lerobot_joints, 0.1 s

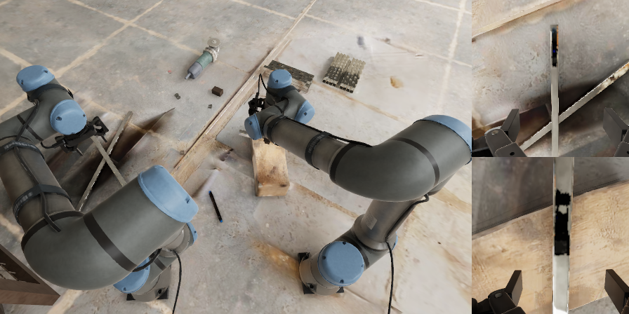R joints -60 -102 -107 -61 90 -43, 528 -157 136, 0 0 -100, 95 -31 0, 82. L joints -47 -79 -109 -82 90 184, 391 487 271, 0 0 -100, -62 79 0, 83. Camera -115 11 1007, 53 -2 -85, -3 -100 1
{"right_j1.pos": -60.4, "right_j2.pos": -102.4, "right_j3.pos": -106.9, "right_j4.pos": -60.9, "right_j5.pos": 90.4, "right_j6.pos": -43.3, "right_grip.pos": 93, "left_j1.pos": -47.2, "left_j2.pos": -79.2, "left_j3.pos": -108.9, "left_j4.pos": -82.2, "left_j5.pos": 89.7, "left_j6.pos": 184.2, "left_grip.pos": 94}

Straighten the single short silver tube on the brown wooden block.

{"right_j1.pos": -60.4, "right_j2.pos": -102.7, "right_j3.pos": -107.1, "right_j4.pos": -60.4, "right_j5.pos": 90.4, "right_j6.pos": -43.2, "right_grip.pos": 93, "left_j1.pos": -47.2, "left_j2.pos": -79.2, "left_j3.pos": -109.0, "left_j4.pos": -82.1, "left_j5.pos": 89.6, "left_j6.pos": 184.3, "left_grip.pos": 94}
